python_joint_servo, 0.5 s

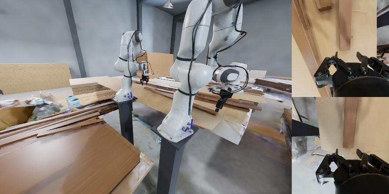R joints -26 1 7 -160 12 159 61, 353 -452 388, 0 9 -100, 100 -5 -1, 76. L joints 23 12 2 -141 -8 150 -54, 420 524 388, -2 -9 -100, -100 8 1, 77. Camera -492 -571 737, 61 71 -36, 76 -65 1
right.servo_j([-0.460, 0.015, 0.115, -2.784, 0.202, 2.767, 1.068])
right.gripper.move(0.076)
left.servo_j([0.404, 0.215, 0.042, -2.468, -0.143, 2.621, -0.936])
left.gripper.move(0.077)

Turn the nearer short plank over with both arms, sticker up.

right.servo_j([-0.475, 0.024, 0.130, -2.776, 0.219, 2.777, 1.067])
left.servo_j([0.407, 0.226, 0.039, -2.455, -0.166, 2.626, -0.927])
left.gripper.move(0.076)
